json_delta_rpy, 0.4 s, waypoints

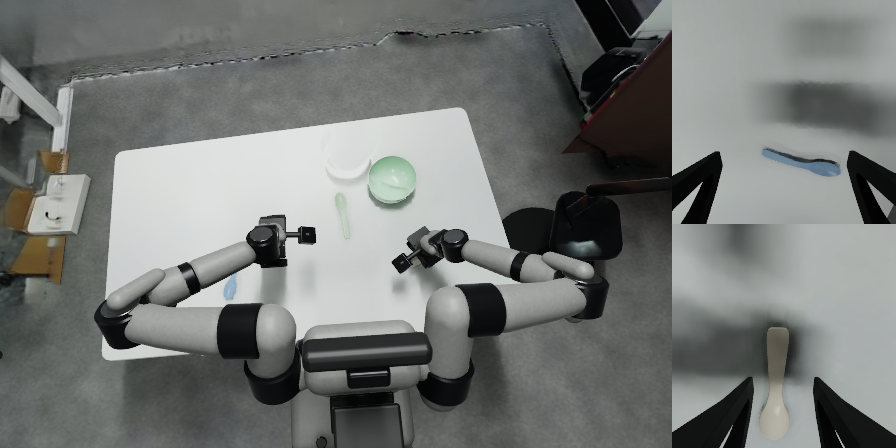R 293 -225 49, 0 1 -100, 87 50 1, 43. L 314 184 160, 4 2 -100, -100 0 -4, 89. Camera -36 42 1232, 35 -2 -94, -7 -100 -1

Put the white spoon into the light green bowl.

{"right": {"position": {"x": -5.8, "y": -2.2, "z": -38.0}, "rotation": {"roll": -0.4, "pitch": 0.0, "yaw": -2.5}, "grip": 0.49}}
